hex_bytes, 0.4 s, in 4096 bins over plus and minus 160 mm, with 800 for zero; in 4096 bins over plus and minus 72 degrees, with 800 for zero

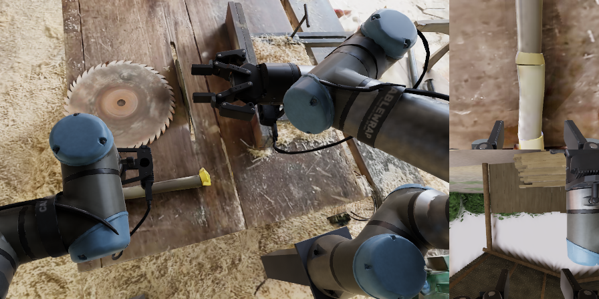R 8 392 286, -100 0 -9, 9 -1 -100, 54. L -165 664 155, -4 100 0, 20 0 -98, 62. Camera 724, 13 91 38, 99 -14 0

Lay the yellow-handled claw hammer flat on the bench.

8008008008008008005FD7F57F96D58008008004C5
